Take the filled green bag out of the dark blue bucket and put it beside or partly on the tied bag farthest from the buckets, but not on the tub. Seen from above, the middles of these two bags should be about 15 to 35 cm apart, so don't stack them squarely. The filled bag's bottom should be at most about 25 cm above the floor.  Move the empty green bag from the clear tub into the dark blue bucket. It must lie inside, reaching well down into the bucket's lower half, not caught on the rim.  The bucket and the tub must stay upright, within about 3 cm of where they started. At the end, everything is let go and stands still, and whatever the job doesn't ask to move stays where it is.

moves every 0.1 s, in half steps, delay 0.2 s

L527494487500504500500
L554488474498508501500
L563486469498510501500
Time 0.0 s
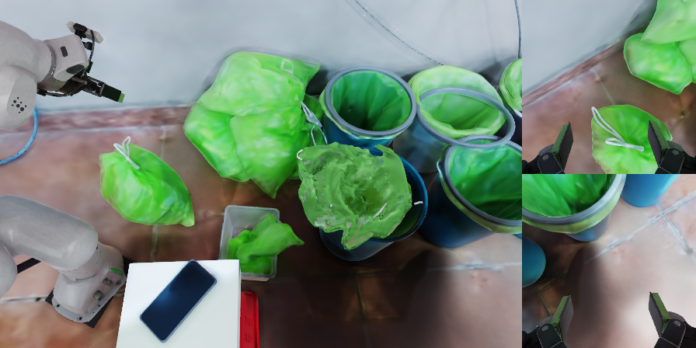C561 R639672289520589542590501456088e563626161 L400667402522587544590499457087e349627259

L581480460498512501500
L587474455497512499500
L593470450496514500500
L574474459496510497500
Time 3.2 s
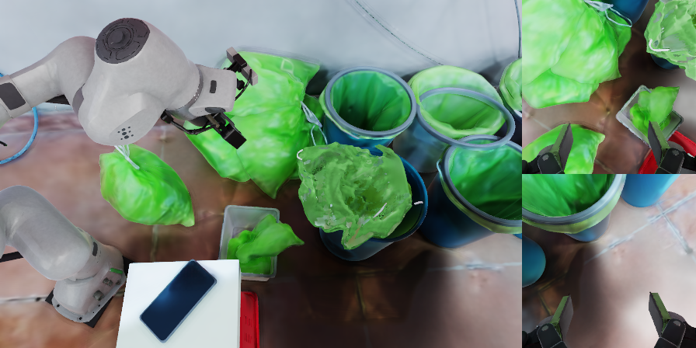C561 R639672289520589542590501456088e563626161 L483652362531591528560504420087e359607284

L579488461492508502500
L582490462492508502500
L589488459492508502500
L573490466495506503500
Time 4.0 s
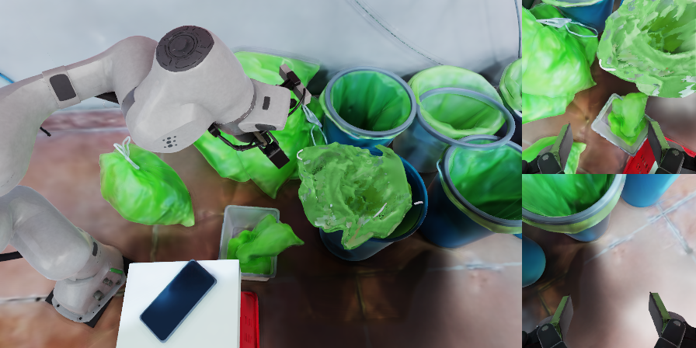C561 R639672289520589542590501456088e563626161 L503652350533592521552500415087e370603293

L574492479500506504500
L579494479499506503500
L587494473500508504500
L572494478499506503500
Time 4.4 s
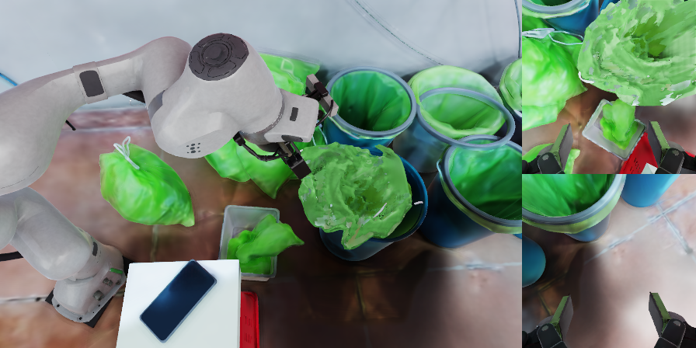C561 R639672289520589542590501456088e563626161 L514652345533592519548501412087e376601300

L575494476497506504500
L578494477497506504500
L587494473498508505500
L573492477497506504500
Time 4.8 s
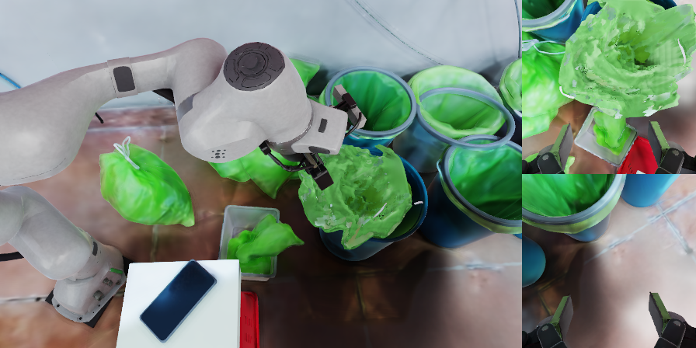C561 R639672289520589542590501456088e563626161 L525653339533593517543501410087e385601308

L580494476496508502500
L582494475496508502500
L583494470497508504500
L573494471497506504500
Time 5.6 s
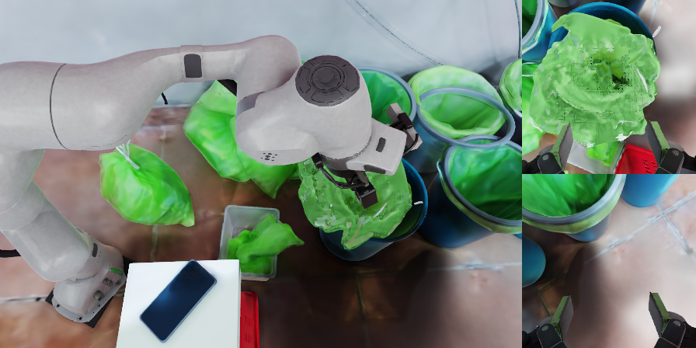C561 R639672289520589542590501456088e563626161 L543653331533594513535500406087e402605323

L538492486
L529492490
L524492495501500502500
L524492495
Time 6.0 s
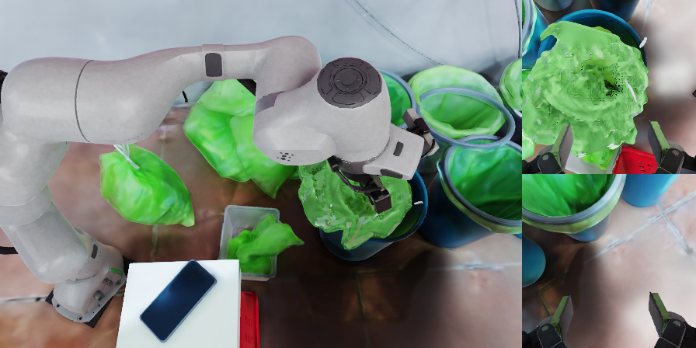C561 R639672289520589542590501456088e563626161 L548654329533594511534499406087e407608327

L524492495
L526494494501500502500
L522494496
L518494500
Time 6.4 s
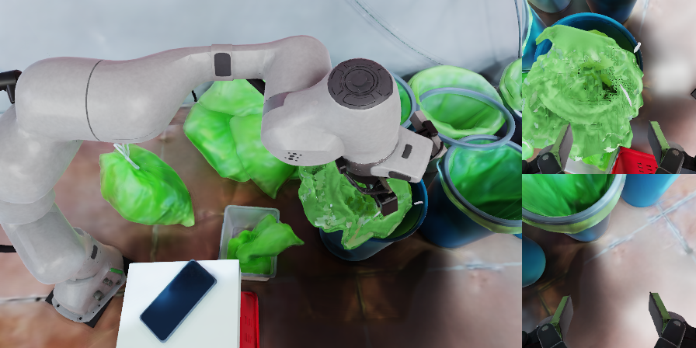C561 R639672289520589542590501456088e563626161 L551653327532594510532499405087e411610328

L513494503
L509494505
L505494506
L504492505
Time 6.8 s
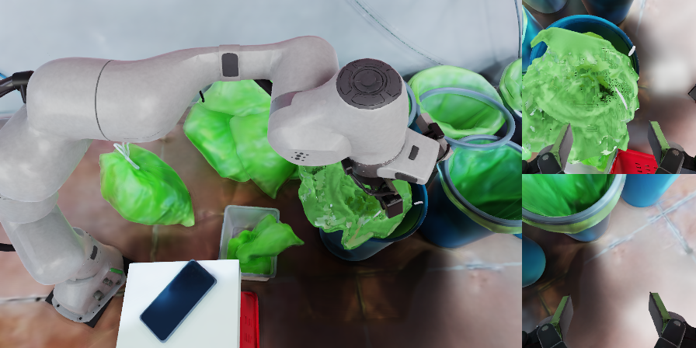C561 R639672289520589542590501456088e563626161 L552654327532594509532499405087e413611329

L504494505
L505496502
hold
hold
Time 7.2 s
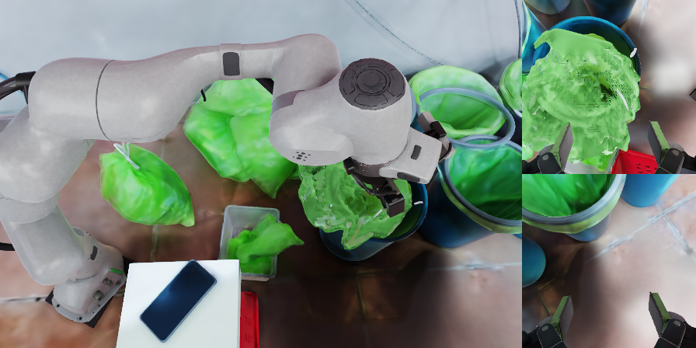C561 R639672289520589542590501456088e563626161 L553653327532594511533500406087e413611329

hold
hold
hold
hold
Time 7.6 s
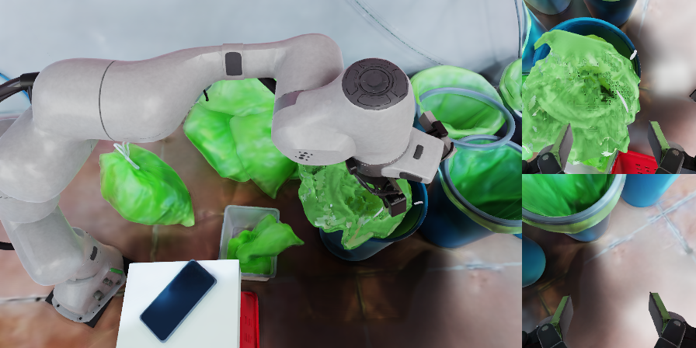C561 R639672289520589542590501456088e563626161 L553653328531594511533500406087e414612329

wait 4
L503518479502502499500
L509538455
L510540457502504499500
L519560457501504497495
L525574465501504497495
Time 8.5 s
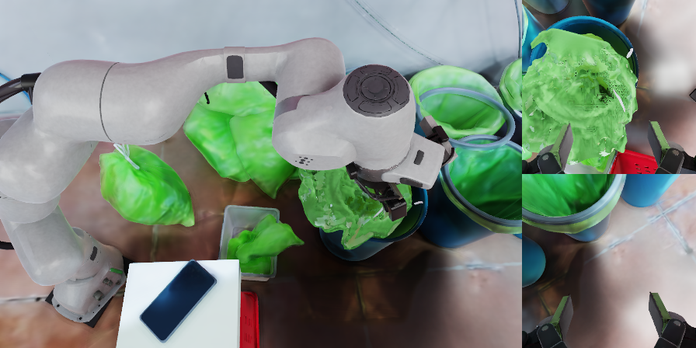C561 R639672289520589542590501456088e563626161 L553655324531594511532501405087e415612329

L524574477
L529584490499500498492
L531590500499500498492
L528570506498500496493
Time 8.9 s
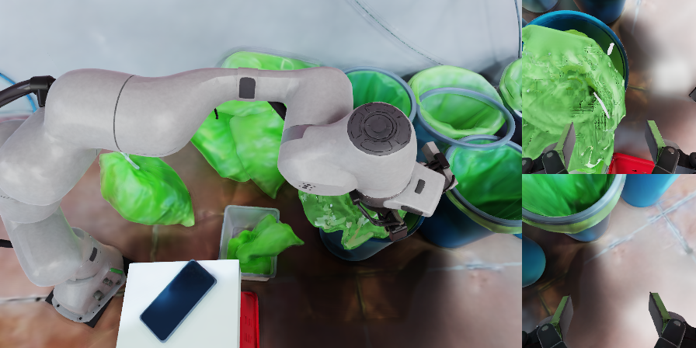C561 R639672289520589542590501456088e563626161 L556665319531594511531501405082e417613329

L523564506
L521554505
L516546505
L515542504
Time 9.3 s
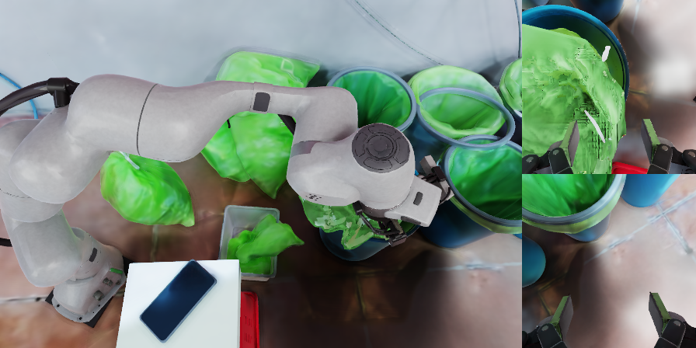C561 R639672289520589542590501456088e563626161 L560675320532594510531500405075e420616330

L510528502501500497460
L507518501501500497460
L504508500501500497460
L503504501501498497460
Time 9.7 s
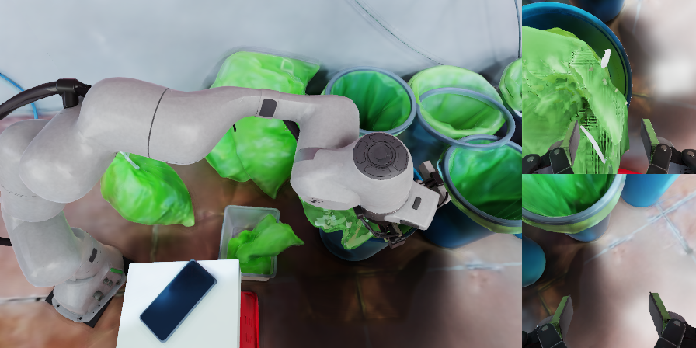C561 R639672289520589542590501456088e563626161 L562680320531594511530501405058e422617331

L503504501501498497460
L503504501501498497466
L501504502501500497470
L501504502499500498471
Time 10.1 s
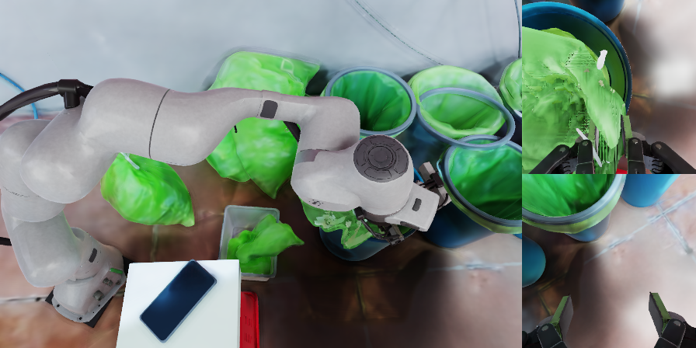C561 R639672289520589542590501456088e563626161 L562680320532594511531501405029e422617331

L498504501499500498471
L497504499
L496504500
L494504501
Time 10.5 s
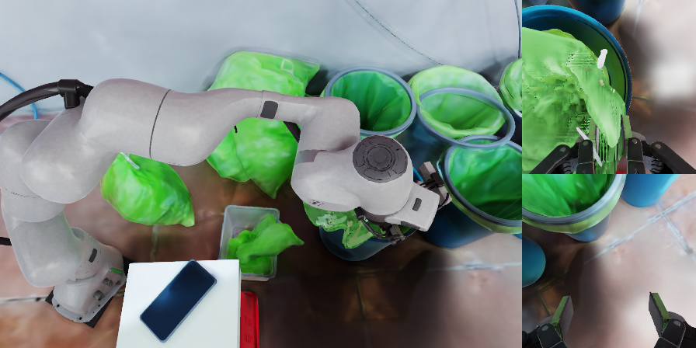C561 R639672289520589542590501456088e563626161 L563680320533594511531500405029e422617331

L494504501
L494472501
L494440501
L485398501500500500490
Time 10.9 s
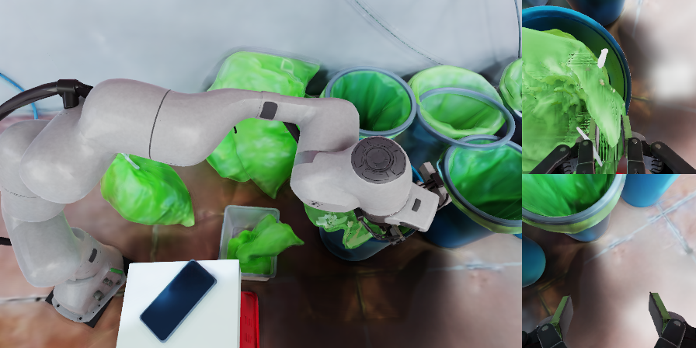C561 R639672289520589542590501456088e563626161 L563680320534594511531500405029e422617331

L476360501498500496490
L464338495498502492490
L454332492497504490490
L445336493497506490490
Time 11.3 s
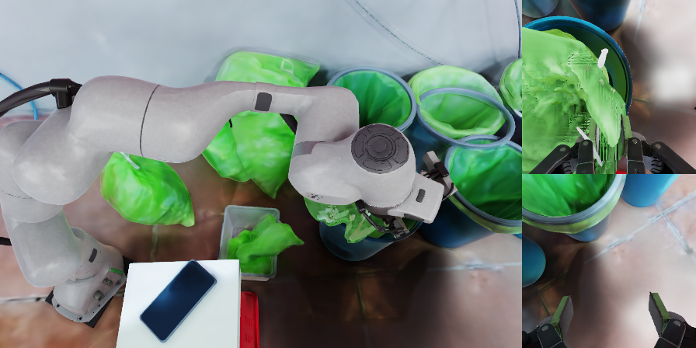C561 R639672289520589542590501456088e563626161 L561664321537592513533500406029e417613328

L444342494498506492490
L445348493498506492490
L448350490498506492490
L450350489497508490490
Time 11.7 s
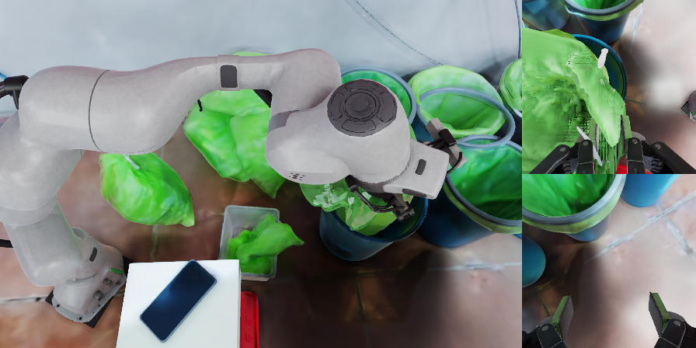C561 R639672289520589542590501456088e563626161 L555642322543589514534498406029e409608324

L450350489497508490490
L450352489497508490490
L450356489497508490490
L454372487496510491490
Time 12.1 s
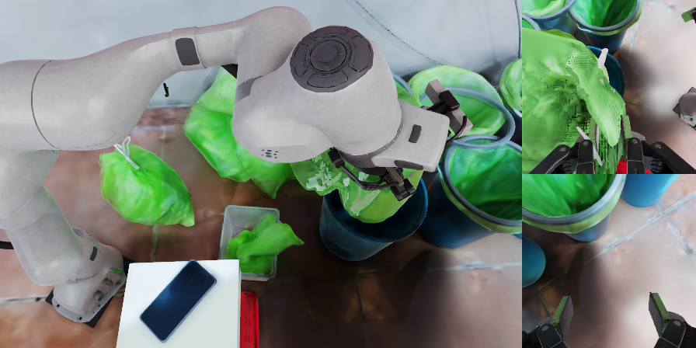C561 R639672289520589542590501456088e563626161 L549624322549586515534497406029e403605321

L458388487496510493490
L466414490496510495490
L472434489496510497490
L481458489496510500490
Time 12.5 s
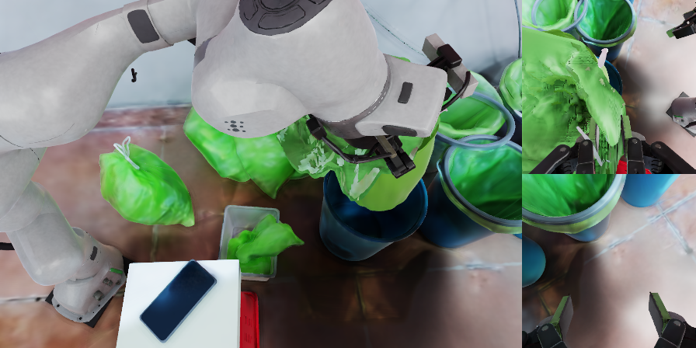C561 R639672289520589542590501456088e563626161 L544608321554583515534496406029e400604318

L487472491495510503490
L487482491495508503490
L488484490495508503490
L489484492495510503490
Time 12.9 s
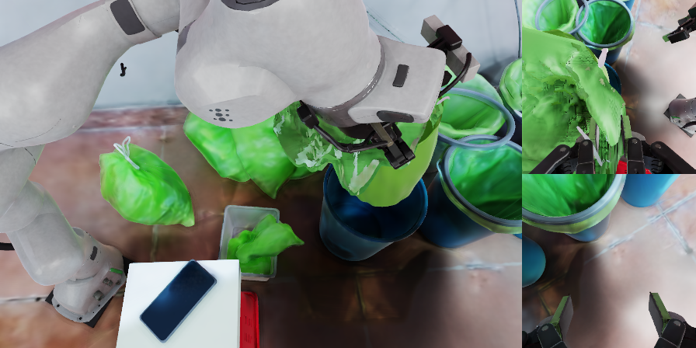C561 R639672289520589542590501456088e563626161 L543605321555582515534495406029e399603318

L489482492496510502490
L490484494496508502490
L493488495
L497494495
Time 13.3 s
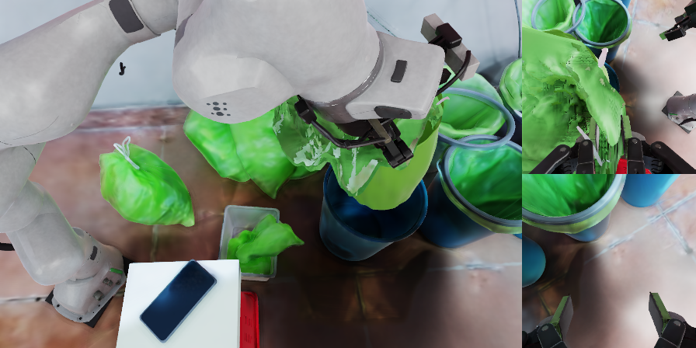C561 R639672289520589542590501456088e563626161 L542604321555583512531494405029e399603318

L500498496
hold
L504504500
L503504501
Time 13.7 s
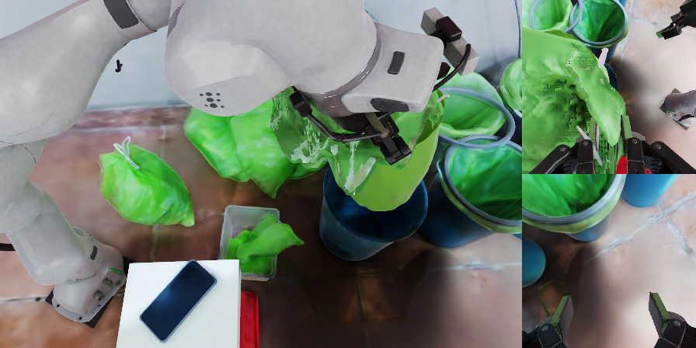C561 R639672289520589542590501456088e563626161 L541602320555583511530493405029e399603318

L503504501
L504504500
L504504500
L504502500
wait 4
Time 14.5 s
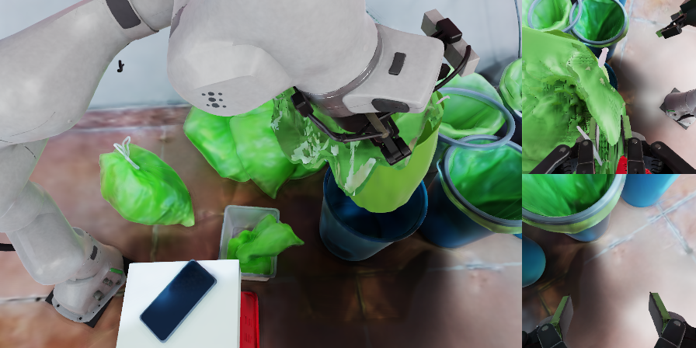C561 R639672289520589542590501456088e563626161 L542603320554583511530493405029e399603318

hold
L473496509500494500490
L444496518500488500490
L431496523501486502490
L408498534504480503490
L392502538506476504490
L380506541504474505490
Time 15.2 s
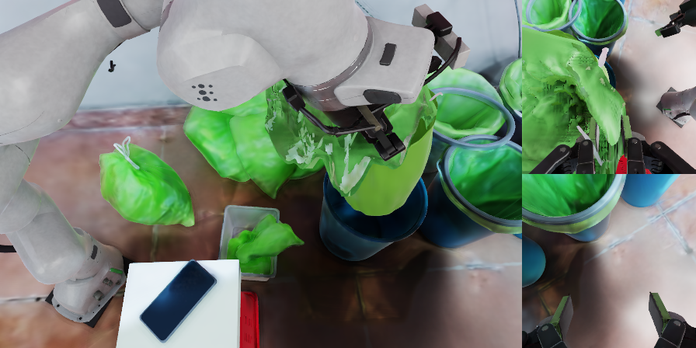C561 R639672289520589542590501456088e563626161 L536601321554584510533490406029e393602315

L396508538506478504490
L393510541504478503490
L392512542504478503490
L383512544502476504490
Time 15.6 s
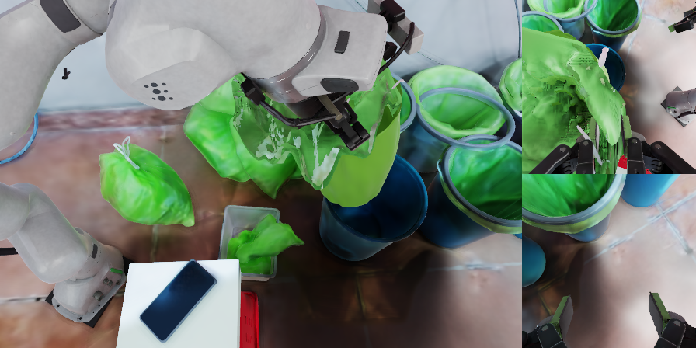C561 R639672289520589542590501456088e563626161 L525601324552584515541491409029e384601308

L400510538502480504490
L398508537501480502490
L395510536501480502490
L386510540499478503490
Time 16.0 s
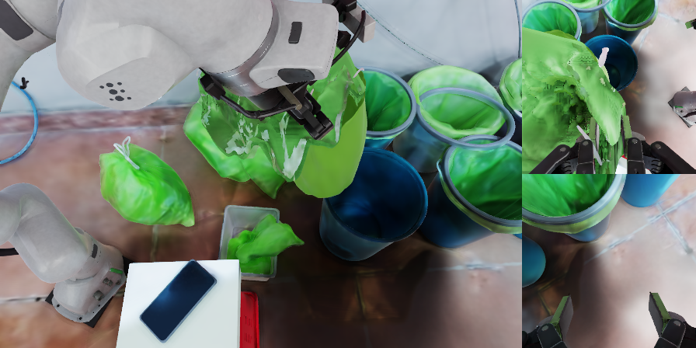C561 R639672289520589542590501456088e563626161 L514601329549585519548492413029e376601301

L401510533499482503490
L396510533498480501490
L394510534498480501490
L385512539498478501490
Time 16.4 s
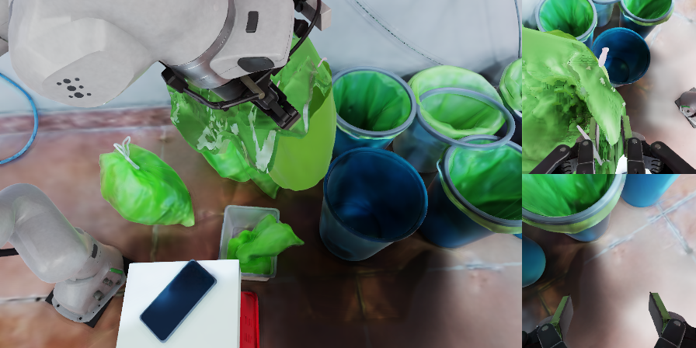C561 R639672289520589542590501456088e563626161 L501601333546586523556492417029e368602295

L402510532498482501490
L400512532497482499490
L396512533497480499490
L387514538496478500490
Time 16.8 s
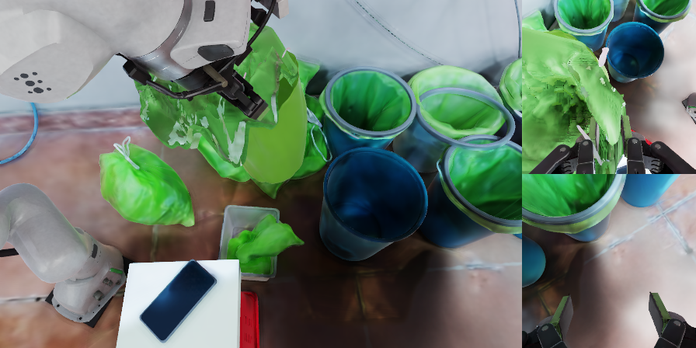C561 R639672289520589542590501456088e563626161 L489601337543586526562493422029e362604291

L404514532497480499490
L401514531497480499490
L399516530497478499490
L388516535496476500490
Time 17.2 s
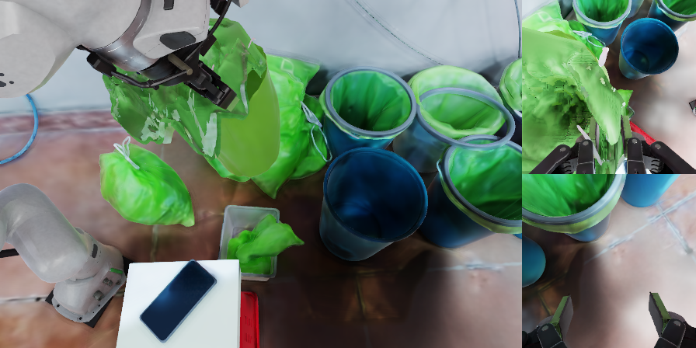C561 R639672289520589542590501456088e563626161 L478601342540587529568493427029e356607287

L404514532495478498490
L402514532496478497490
L399516534497476499490
L391518536496474500490
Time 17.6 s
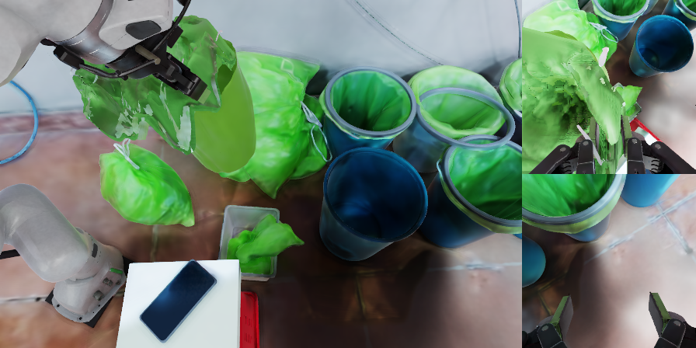C561 R639672289520589542590501456088e563626161 L467602346537588531574492433029e352609283

L404518532497478499490
L401516535499476498490
L398518537500476500490
L387520542499474503490
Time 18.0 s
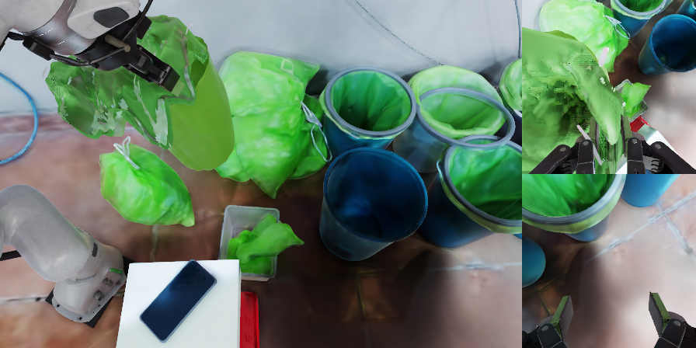C561 R639672289520589542590501456088e563626161 L456603350534589531579491440029e349612279

L402518537501476502490
L399518539501476502490
L395520540501474502490
L386520545501472502490
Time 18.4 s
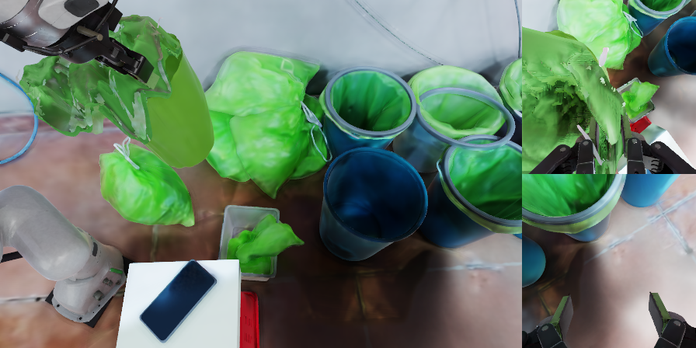C561 R639672289520589542590501456088e563626161 L445604354530589533584491447029e347614276

L402518537501476502490
L400518538501476502490
L397520540502474504490
L389522546500472504490
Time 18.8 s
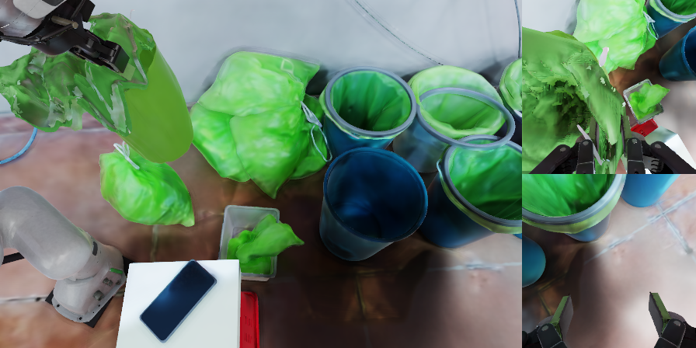C561 R639672289520589542590501456088e563626161 L435605359527590535588491454029e346616274

L404520536501476502490
L402520537499476503490
L399518539499474503490
L391520545500472504490
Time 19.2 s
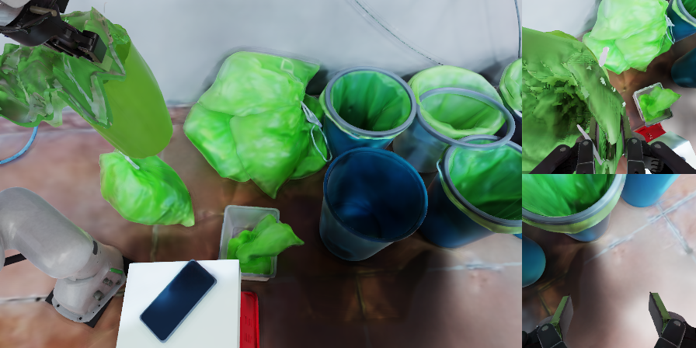C561 R639672289520589542590501456088e563626161 L424605365522591536593492463029e346618272

L407518537499476503490
L407518537499474503490
L404518541500472504490
L393518546500470504490
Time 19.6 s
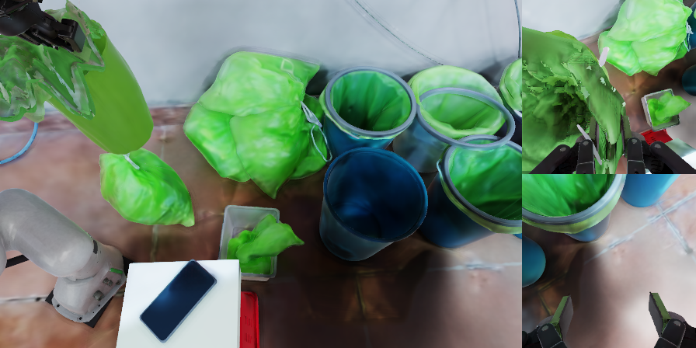C561 R639672289520589542590501456088e563626161 L412606371517591537596492475029e347618271

L409518538500474504490
L410518540497472504490
L408518543498470505490
L400516551496466506490
